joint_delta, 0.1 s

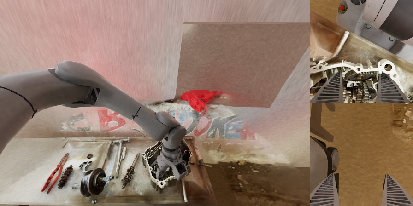R joints -94 -19 20 -119 8 -71 20, 150 -410 -120, 14 0 -99, -1 -100 0, 119. L joints -44 12 122 -112 -13 33 -54, 337 -40 82, 0 1 -100, -45 89 1, 89. Base. Camera 42 23 721, 84 0 -54, 0 -100 0

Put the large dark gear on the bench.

R500500500500500500500501 L500500500500501500500499 B500500500
